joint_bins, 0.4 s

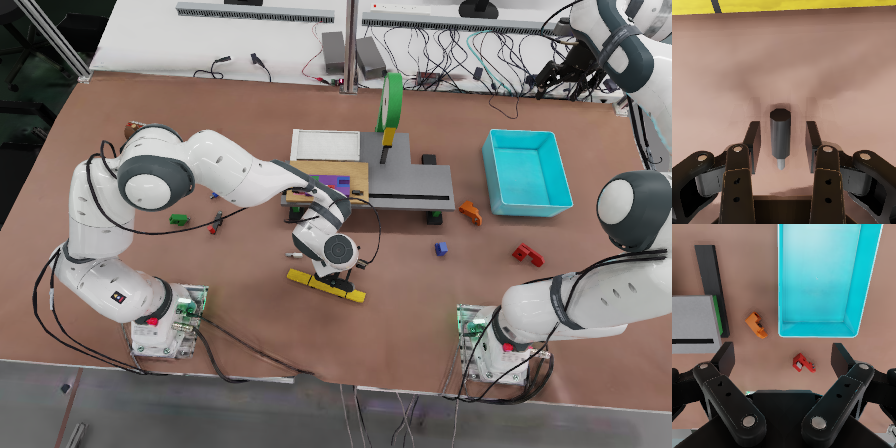R joints 0 2 -5 -93 0 91 -5, 549 -569 427, -8 -1 -100, 3 -100 0, 87. L joints -28 39 -46 -120 67 139 76, 191 -41 29, 25 -7 -97, 29 96 1, 37. Camera -163 -22 1113, 41 2 -91, 7 -100 1

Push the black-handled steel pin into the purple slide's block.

128 128 128 128 128 128 128 255 126 132 131 130 132 129 126 106
